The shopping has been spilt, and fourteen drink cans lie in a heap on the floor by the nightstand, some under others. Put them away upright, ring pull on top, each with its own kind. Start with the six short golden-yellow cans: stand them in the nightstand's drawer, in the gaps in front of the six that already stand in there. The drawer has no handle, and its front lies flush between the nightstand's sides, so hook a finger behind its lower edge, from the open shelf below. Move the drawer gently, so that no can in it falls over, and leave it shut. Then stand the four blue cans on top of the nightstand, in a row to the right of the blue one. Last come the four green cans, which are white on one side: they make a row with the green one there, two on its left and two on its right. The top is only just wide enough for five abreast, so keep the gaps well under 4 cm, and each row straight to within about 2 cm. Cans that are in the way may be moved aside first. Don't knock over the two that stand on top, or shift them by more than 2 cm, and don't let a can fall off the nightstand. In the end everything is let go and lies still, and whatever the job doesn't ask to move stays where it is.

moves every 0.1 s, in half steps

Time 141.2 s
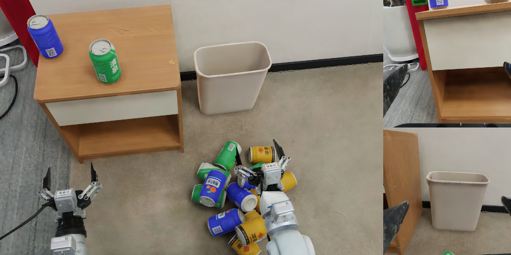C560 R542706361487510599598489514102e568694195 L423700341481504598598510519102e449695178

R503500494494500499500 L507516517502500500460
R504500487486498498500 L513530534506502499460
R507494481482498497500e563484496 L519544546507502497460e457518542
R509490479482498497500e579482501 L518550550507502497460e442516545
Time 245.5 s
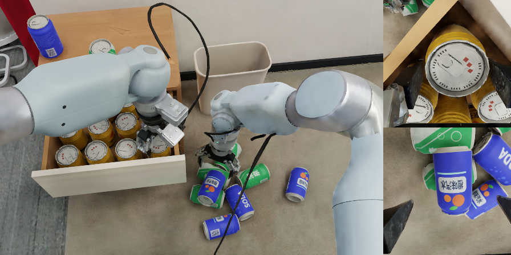C560 R518756354493598481591498459094e562612322 L475704350499600501438500422066e422587295

L502526500e487534508
L505516497
L504508499500500498515
L504508499500502498515
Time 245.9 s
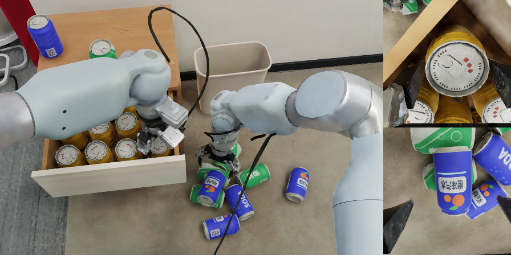C560 R518756354493598481591498459094e562612322 L475707351500600501438501422071e420591295

L503506496500502498513
L503504496e488520502
L505478497e486508498
L507456495
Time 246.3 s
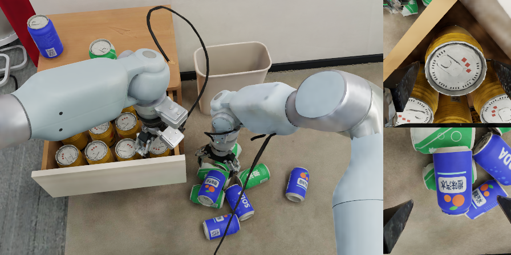C560 R518756354493598481591498459094e562612322 L476704350500600501437501422079e418591295

L502434500
L500426502
L497428495502498498460
L494430489507496497460
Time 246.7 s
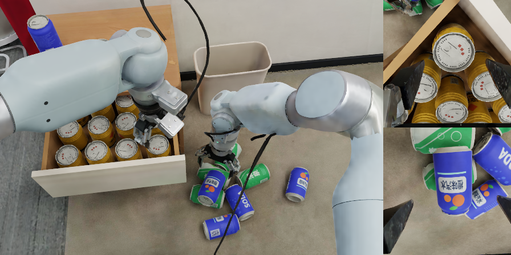C560 R518756354493598481591498459094e562612322 L476690350501600502438502421060e415585290

L483448467515492494460
L478464448524490492460
L473484431528488490462
L476492423528488488474
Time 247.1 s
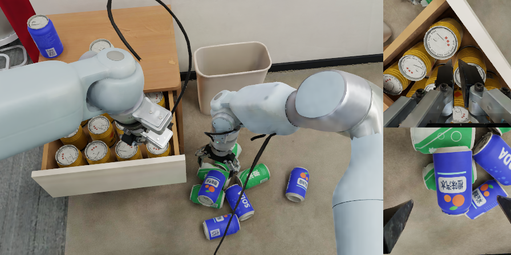C560 R518756354493598481591498459094e562612322 L471684341507598520448521417004e400579277

L475496419526488488492
L474496421528488490500e423500414
L477502427530488489500e433506416
L477508427530488489500
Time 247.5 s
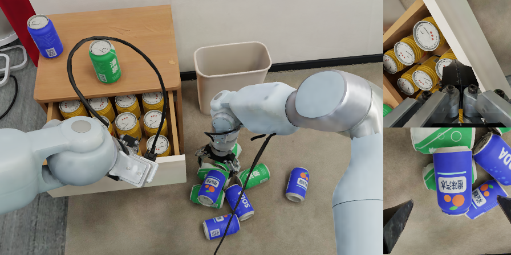C560 R518756354493598481591498459094e562612322 L466683329512590543460544419000e385579262

L479528440528486488500
L489540456529486486500
L488560474528486490500
L486570490530484493500e579456576
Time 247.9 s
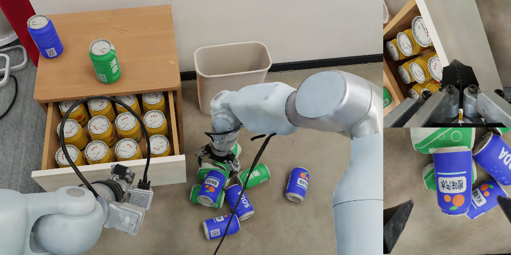C560 R518756354493598481591498459094e562612322 L465690325515577562474564427000e386576259

L485576493528486492500e575502601
L489574494523488494500e556542600
L494568489515490494500e536564587
L500546488505496497500
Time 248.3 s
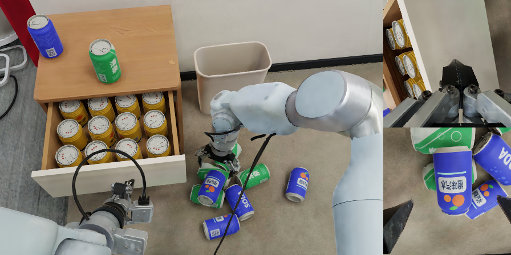C560 R518756354493598481591498459094e562612322 L463701325512566574483575436000e396580275

L503530496505496497500
L504524503509496495500e526532541
L504528499507496495500e535528544
L502524498507498497500
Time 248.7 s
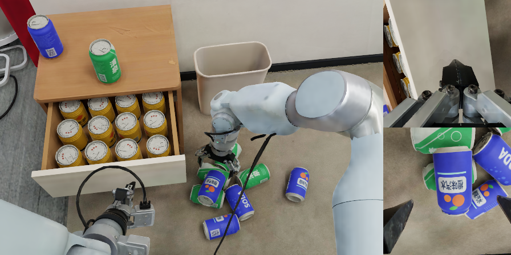C560 R518756354493598481591498459094e562612322 L463705326511561579487579440000e400586282

L502520498505498497500
L503520496504498499500e533518532
L502518500506498499500e545512536
L506518499505500497500
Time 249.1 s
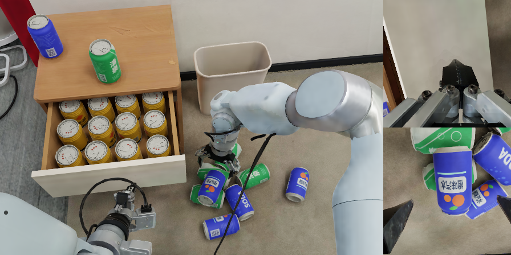C560 R518756354493598481591498459094e562612322 L463709327510557581490582444000e405590287

L502514498
L502506498e514504510
L504502499e515498509
L504500499
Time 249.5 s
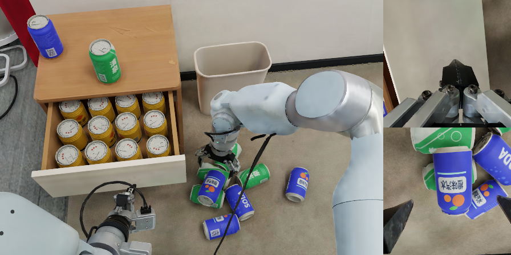C560 R518756354493598481591498459094e562612322 L463710326510557581491582444000e407591289

hold
L504500499
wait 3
R501528496500500498494 L499510520
R499558494500498498493 L495520540
R502574486500498498495 L492514549e544482517
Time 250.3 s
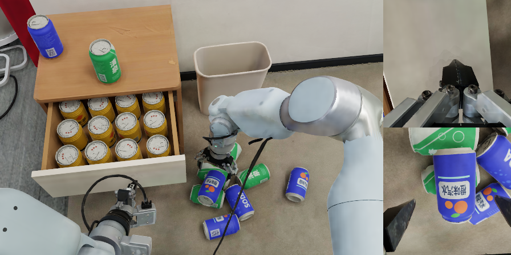C560 R518763354494598481592498460089e560617322 L463712331511557581491582443000e408590290

R504574487 L491506543e548474516
R502566490 L490498551
R500562490e472546497 L485494564
R499554492e472538497 L485492577506498503500
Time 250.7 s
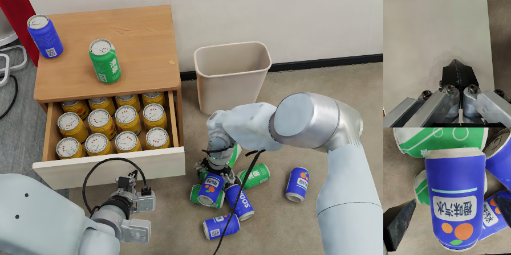C560 R517775352494598481592498460088e556626322 L462714339512558580491581442000e414586291

R503546492 L485492579
R503530496500500500460 L487492579
R502516498500500500460 L487490579
R502506500500500500460 L485490579e491498494
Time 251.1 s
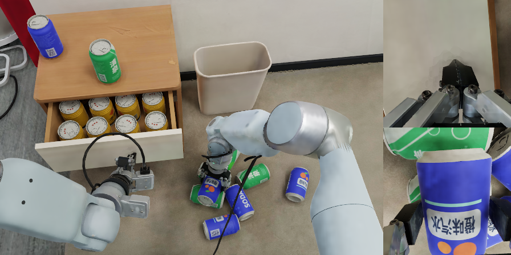C560 R517780351493598481592498460065e554631322 L460714352511558581490581443000e416585291

R502502500500500498460 L485490579e485504495
R502502500500500498460 L485490579
R502502500500500500460 L485492579
R502478500 L485492579
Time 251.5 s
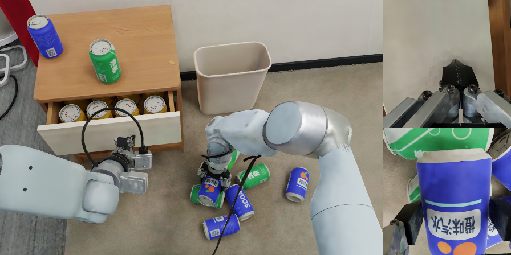C560 R517780351494598481592498460065e554629322 L459714366511558581491582443000e415586291

R504454503e505450505 L485492579e488516500
R501430506e509432506 L485492579e482520499
R502422511 L485492577
R501428506 L486492573
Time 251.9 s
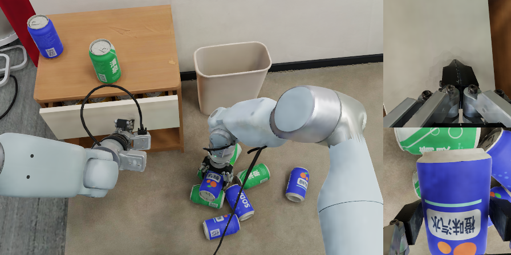C560 R518769351494598481592498460065e556619323 L457714379511558581491582443000e414589292

R497438504 L488492563
R495450503 L490492551e488518500
R498470502 L493494531e480518497
R497474504 L494496513
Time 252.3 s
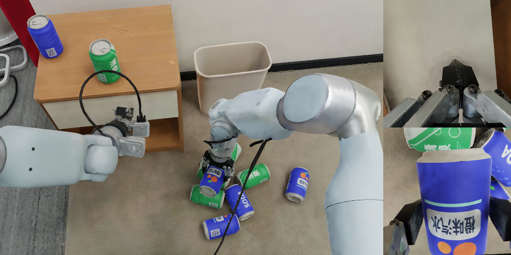C560 R518761352494598481592498460065e557612322 L456713387511557582490582444000e413591292

R498474502 L495498503
R497470506 L496500501
R497474504 L496500501
R498478502 L496500501e485508495
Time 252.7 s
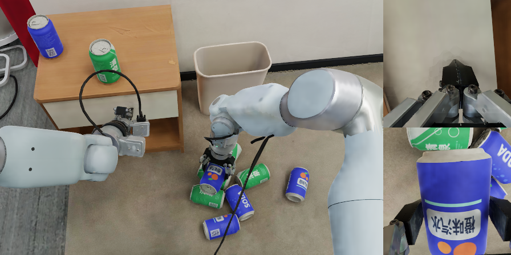C560 R518757352494598481592498460065e558609322 L456713387511557582490582444000e412592292

R498480502 Le483508493
R497480504
R497480504
R496484501
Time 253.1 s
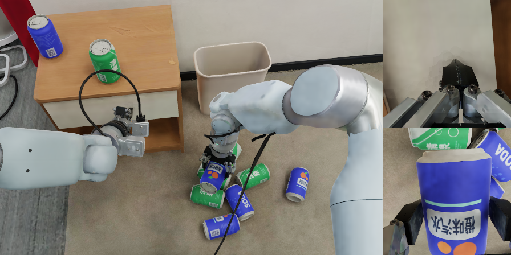C560 R518754352494598481592498460065e559607322 L455713387511557582491582444000e411593292

R496490501
R496494501
R498494502
R498494502
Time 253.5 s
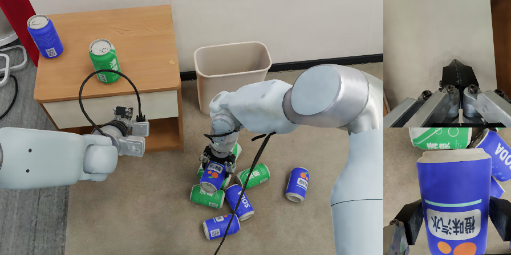C560 R518754352494598481592498460065e559607322 L455713387510557582490582444000e411593292

R498494502
R498496502
hold
hold
L499498506
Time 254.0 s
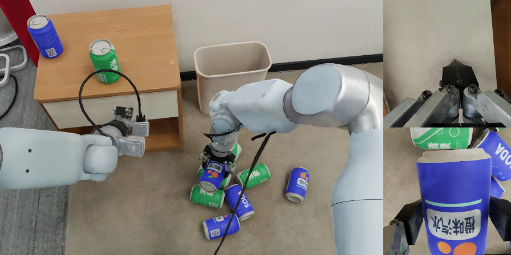C560 R518753352494598481592498460065e559607322 L455713387510557582490582444000e411593292

L498498512
L498498512
L500500512
L502500512
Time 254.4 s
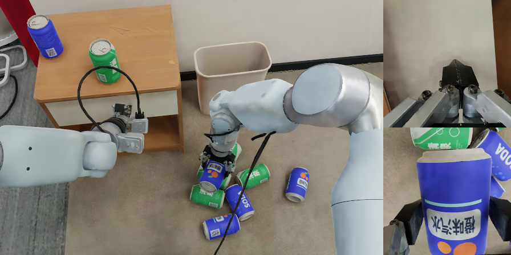C560 R518753352494598481592498460065e559607322 L454713390510557582491582444000e411593292

L505502509
L502498511e492510499
L500500500
L500500500500500500500
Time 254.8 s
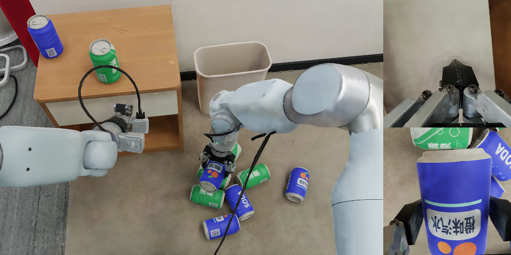C560 R518753352494598481592498460065e559607322 L455713390511557581490582443000e410595292

hold
hold
hold
hold
R488478498496506510490 L506498477
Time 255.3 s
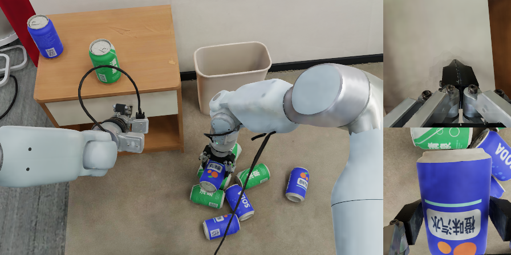C560 R518753352493598480591499459065e560606322 L455713389510557581490582444000e409594291

R474456498491512521490 L508498453
R469444503488516526490 L513502431497502495540
R469444505488518526490 L515502423493502491540
R470444507490518527490e571506487 L520486430489506480540
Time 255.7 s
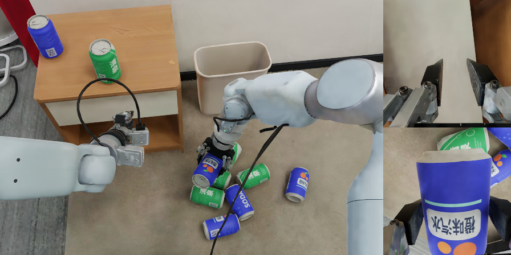C560 R511742351473593474585510449065e570604320 L457712378514558580493581442034e405591288

R470442507490516527490e575514486 L526476437484510471540
R465442500487516530490 L525466449485510469540
R464446496487516530490 L526464452483510467540
R469448501488518526490 L526464452483510467528
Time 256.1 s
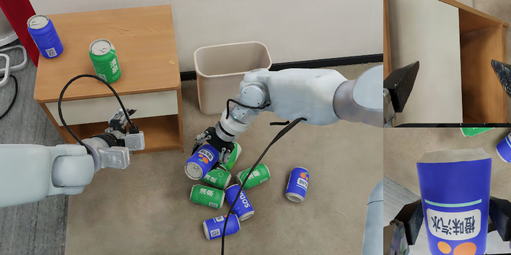C560 R505730351452583470575522438065e582606317 L463705368533561572506575434085e395586278

R470448499488516526490e558528481 L524464453485510467515
R466446496487516528490e562538480 L526466452483510467505
R466444496485518528490 L526466454483510467500
R464444494485516528490 L526462456485510465500
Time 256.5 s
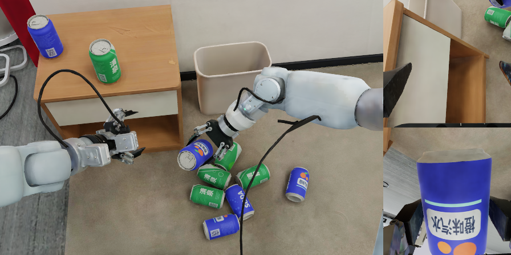C560 R498719351434569470562528427065e593611313 L468697359553558562517564425095e387586269

R466444496487514528490e546538479 L526462456485510465500e458518457
R468448497487516528490e551546476 L526464456483510467500
R466444496485518528490 L525462458483510465500
R464444494485516528490 L525462458485510465500
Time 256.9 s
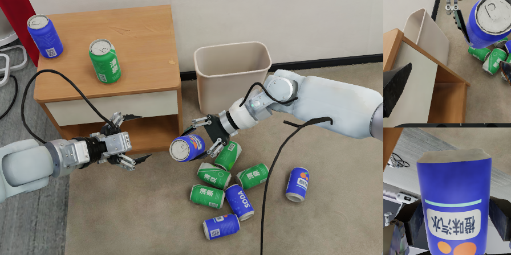C560 R492707351419552473548532418065e601617309 L474689350570550551525550417095e380589261

R466444496487516528490e534542475 L523464457485510467500
R468446497487516528490e537550474 L526464456483510467500
R466444494485516530490 L525464458483510465500
R476466496491510517490 L514480474491506480500
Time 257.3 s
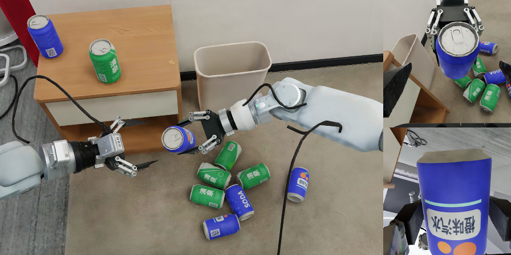C560 R486696351408534478533532411065e606624305 L478681343583538541528535411095e377593258

R490492496497502506490 L504498490497502493500e489516490
L503500496e493512493
L503502494
L503502494
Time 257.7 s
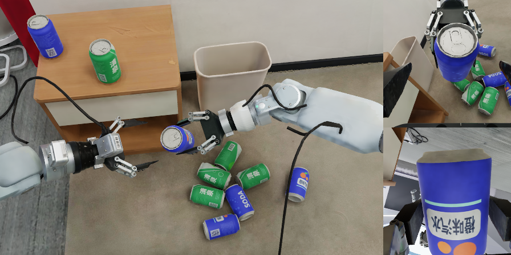C560 R485696350408533478532531411065e607624305 L478681342584536541529534410095e376595258

L503502494
L501502496
L501502496
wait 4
L521508508500498502500
L542518517
L554522519
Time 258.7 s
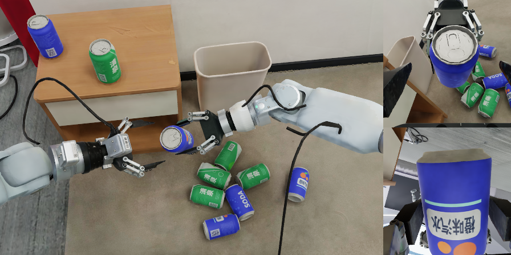C560 R485696350408532478532531411065e607625305 L484683344583537541529534410095e378595262

Re510522489 L547524522500500502500
Re512528486 L537520522500500502489
L532514517500500502489e512520524
L516508515500498500460e502518511
